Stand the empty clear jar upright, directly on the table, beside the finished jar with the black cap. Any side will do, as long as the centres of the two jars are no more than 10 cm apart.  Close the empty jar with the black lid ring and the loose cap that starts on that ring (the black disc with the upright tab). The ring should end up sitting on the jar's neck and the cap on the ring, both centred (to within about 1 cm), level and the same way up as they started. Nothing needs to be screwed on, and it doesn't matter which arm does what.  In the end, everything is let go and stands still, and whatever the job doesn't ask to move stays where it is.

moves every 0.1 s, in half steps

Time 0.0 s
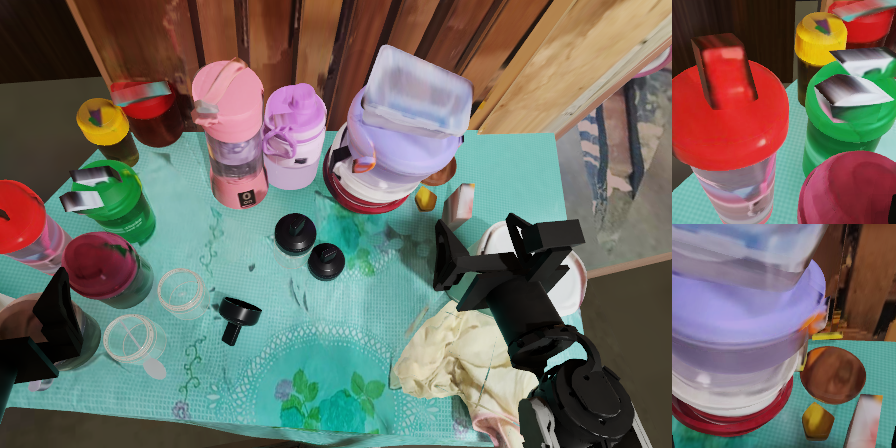C566 R561606295485534593599500516089e580599137 L437613273485540591599499517089e470598118

R490502496498494498500
R479504495497488495500
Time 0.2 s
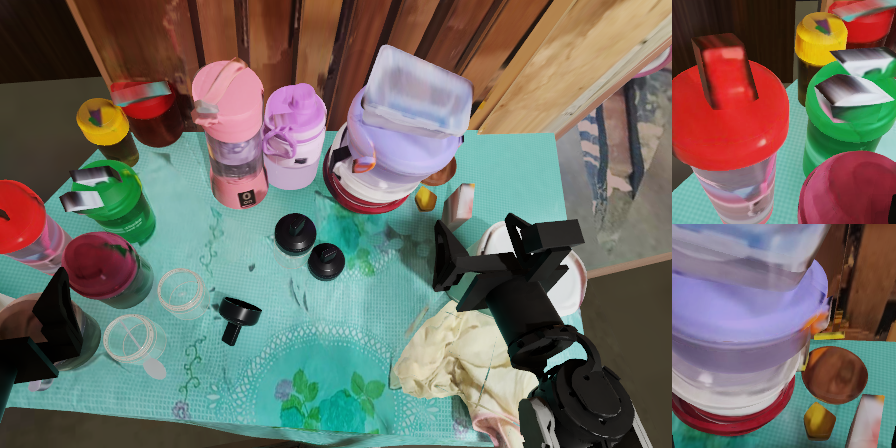C566 R561606295483534593598499518089e580598137 L437613273485540591599499517089e470598118

R461506490493478491500
R450506486494472489500
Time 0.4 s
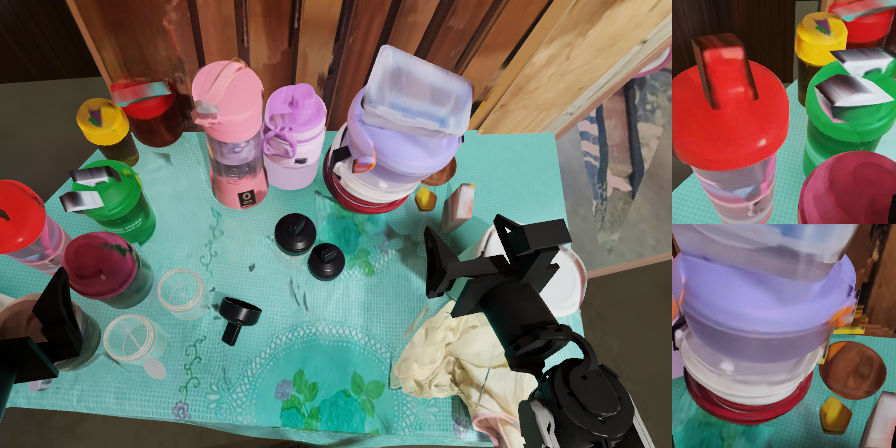C566 R558607294479536591597499523089e583598137 L437613273485540591599499517089e470598118

R442506483492468487500
R442506483492466487500
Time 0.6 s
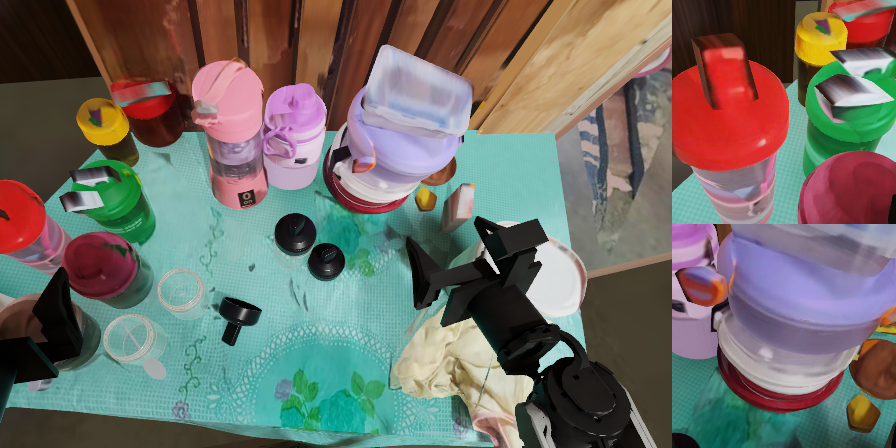C566 R550608292468541585593496537089e590598140 L437613273485540591599499517089e470598118

R436504484492462487500
R440504484492464485500
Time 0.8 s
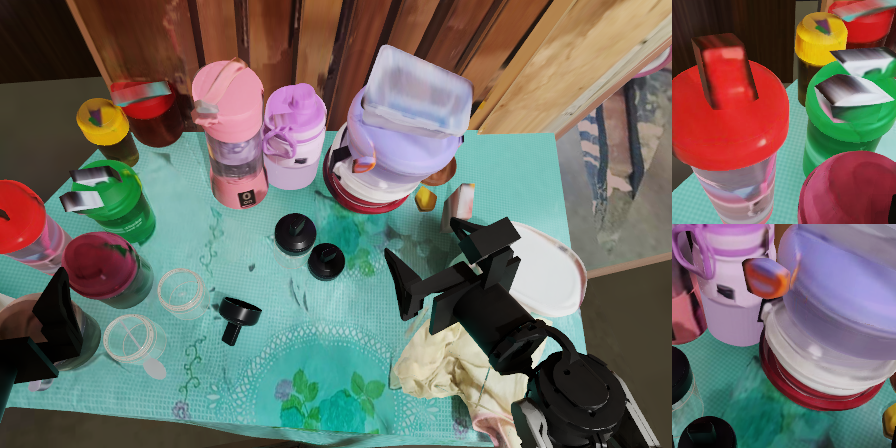C566 R543609290459545579587494549089e597598143 L437613273485540591599499517089e470598118

R442504485493464483500
R440504484492464485500
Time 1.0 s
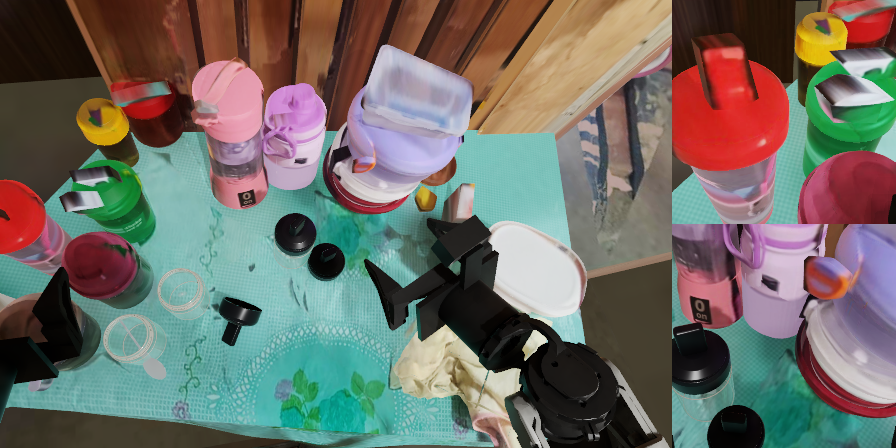C566 R537610287451550572580492560089e603598149 L437613273485540591599499517089e470598118

R441506487494464485500
R443506489494464485500
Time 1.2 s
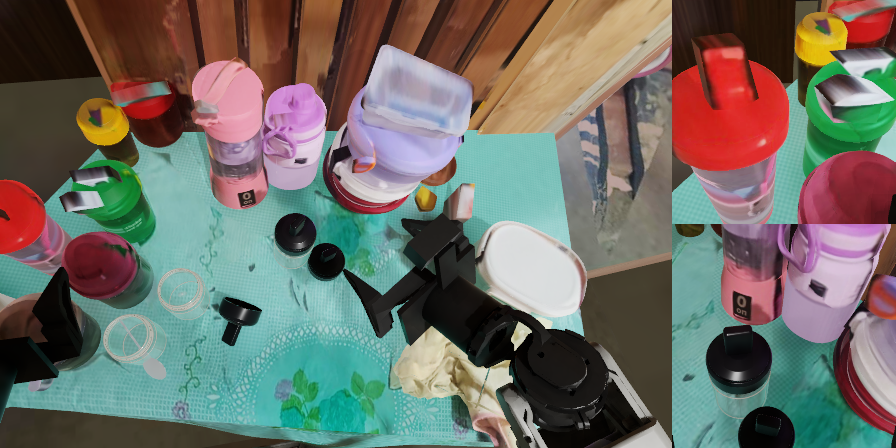C566 R530610285444553563571491570089e608598155 L437613273485540591599499517089e470598118

R445512489492464485500
R445514491492464485500
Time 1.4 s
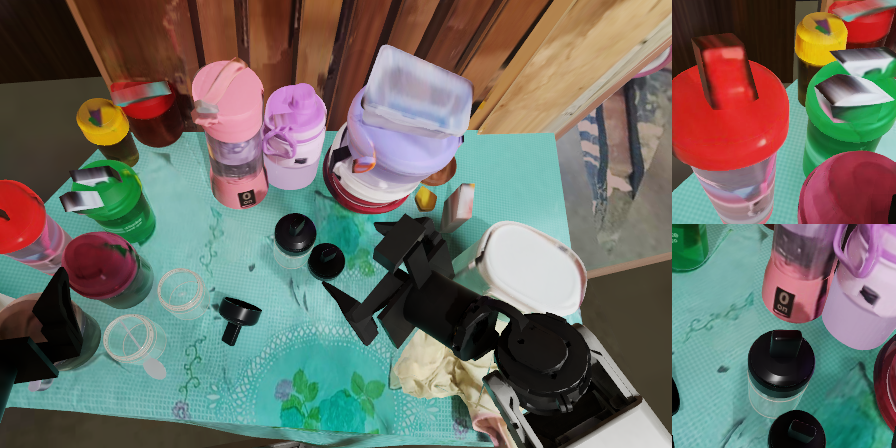C566 R523611283438558553561491579089e612598163 L437613273485540591599499517089e470598118

R444518493494466485500
R446520494494466485500
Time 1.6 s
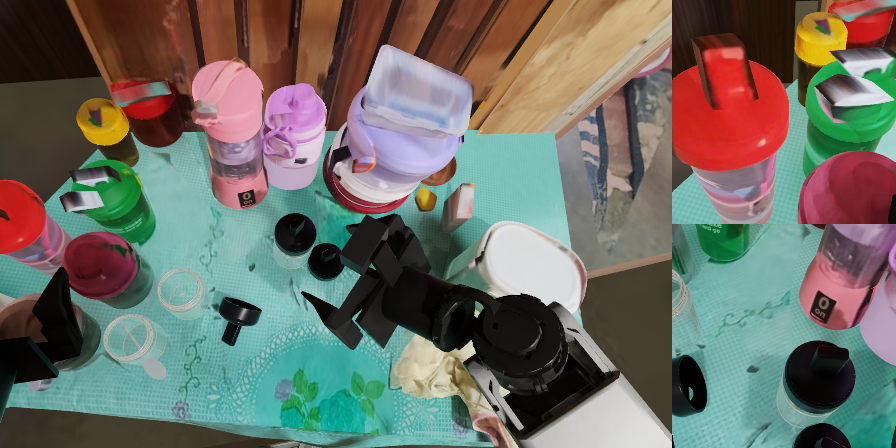C566 R516613281434562543550492586089e615598172 L437613273485540591599499517089e470598118

R446524496494466485500
R447524500495466483500
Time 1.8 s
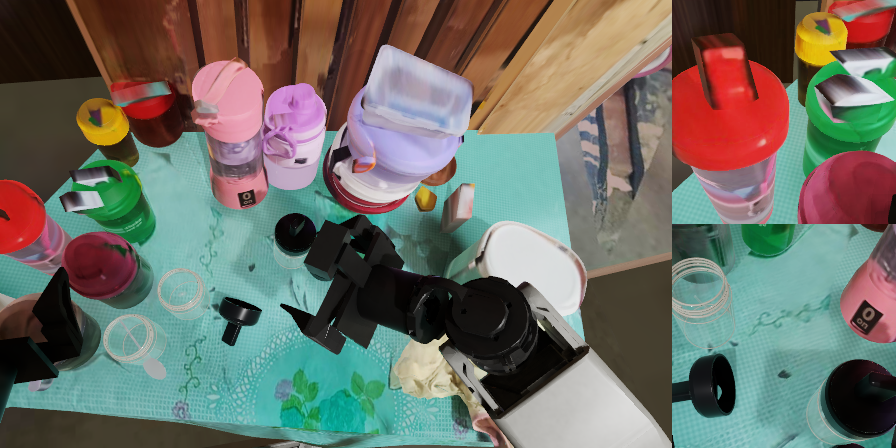C566 R509616279432566533538493592089e617597181 L437613273485540591599499517089e470598118

R449526504495466483500
R445528504494464485500
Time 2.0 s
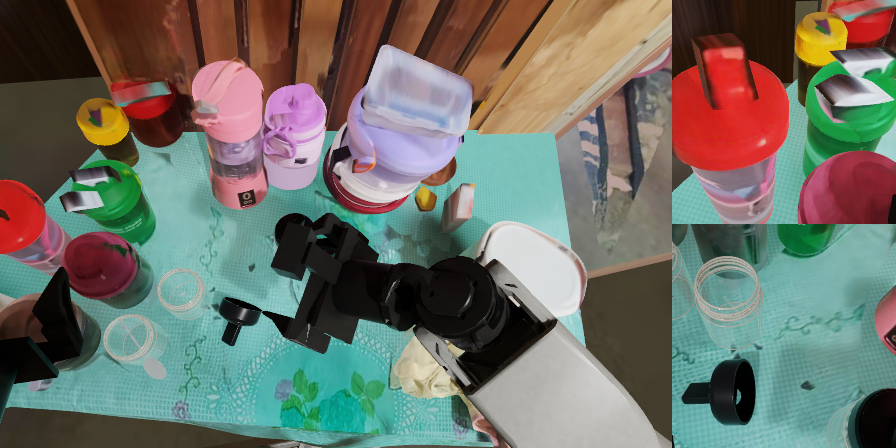C566 R503618278432569523526494596089e617597190 L437613273485540591599499517089e470598118

R447530504494466485495
R451530504494470487495
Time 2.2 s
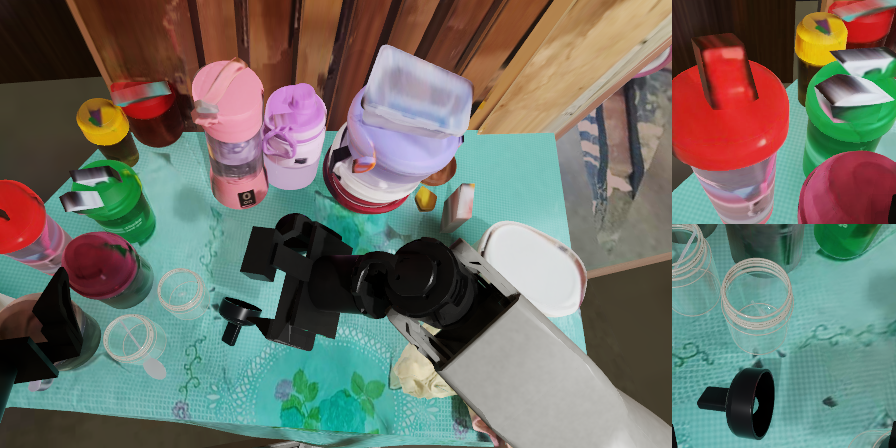C566 R498621277433573512515497599086e615596198 L437613273485540591599499517089e470598118

R462522508498476490500
R472516512499484492500
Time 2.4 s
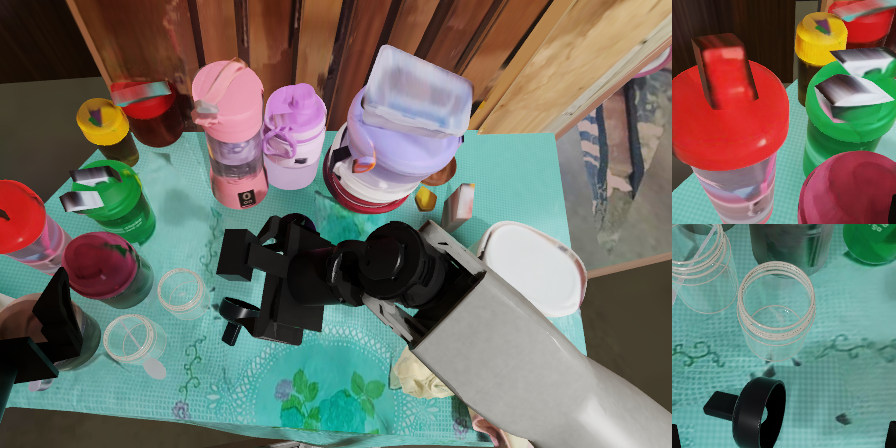C566 R494624277434575506507498600084e614596205 L437613273485540591599499517089e470598118

R477512506499486494500
R479512503499488494500
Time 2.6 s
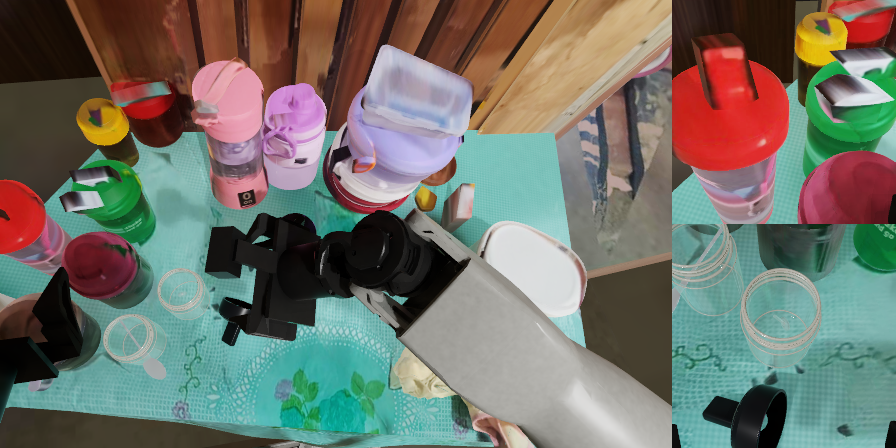C566 R492625277435576502502499600084e612595209 L437613273485540591599499517089e470598118

R483510503499490494500
R487508504501492496500
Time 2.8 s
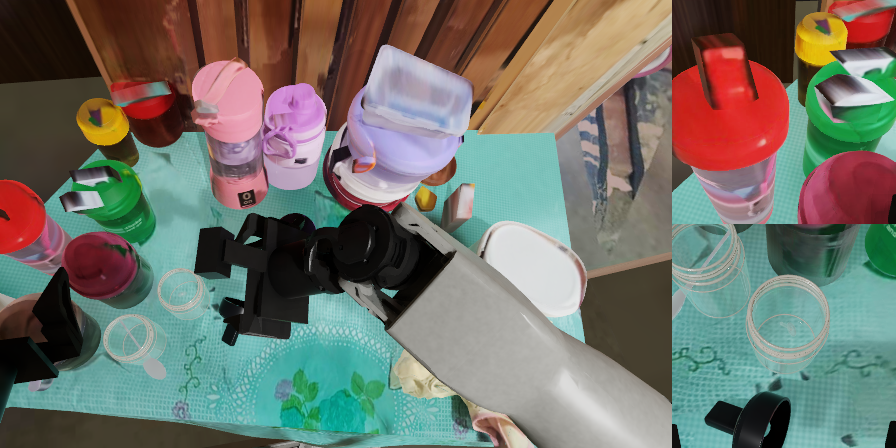C566 R490625277436577500499499600084e611595211 L437613273485540591599499517089e470598118

R493508503e487504504
R494508501500496498500e486506502
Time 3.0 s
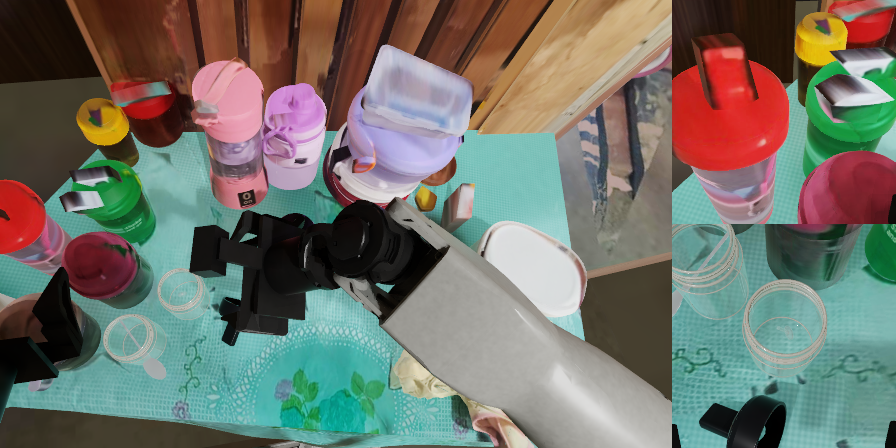C566 R489626277437577499497499600084e610595212 L437613273485540591599499517089e470598118

R489512494497494495500
R488512498499492496500
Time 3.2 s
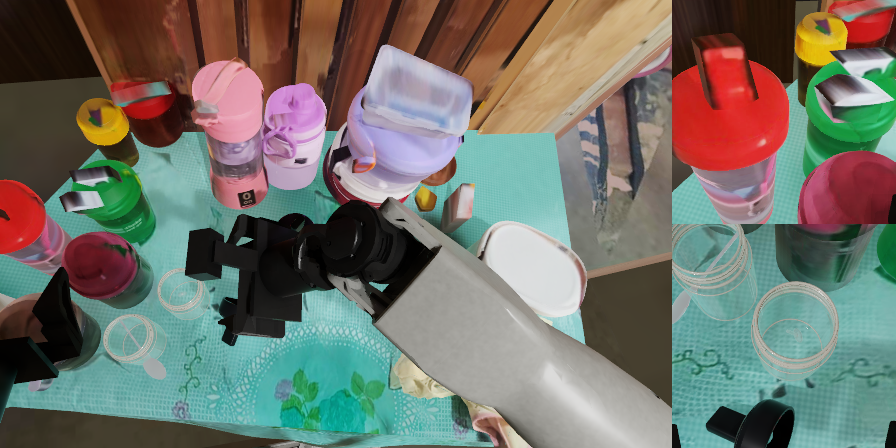C566 R488627276437578496495501600084e608595213 L437613273485540591599499517089e470598118

R491508503501494496500
R497504504
